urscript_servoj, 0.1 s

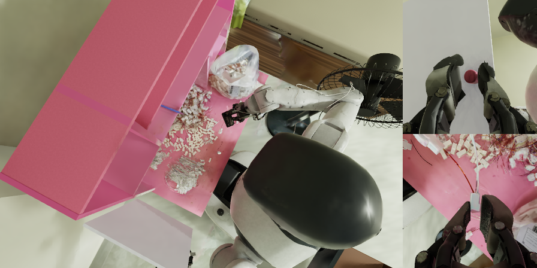R joints -102 -28 89 -132 -43 -23 61, 305 -226 171, 32 37 -87, 87 -48 12, 12. L joints 150 -54 -125 -133 65 -50 85, 158 303 560, 27 -48 83, -85 -53 -3, 17. Camera 250 79 1233, 11 -13 -99, -78 -62 0
servoj([-1.7807, -0.4802, 1.5473, -2.3119, -0.7431, -0.3989, 1.0675]) # right
rq_move(229) # right
servoj([2.6163, -0.9466, -2.1741, -2.3147, 1.1432, -0.8742, 1.4912]) # left
rq_move(219) # left

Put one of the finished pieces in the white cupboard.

servoj([-1.5310, -0.5225, 1.3896, -2.3049, -0.6285, -0.3833, 1.2095]) # right
rq_move(255) # right
rq_move(221) # left
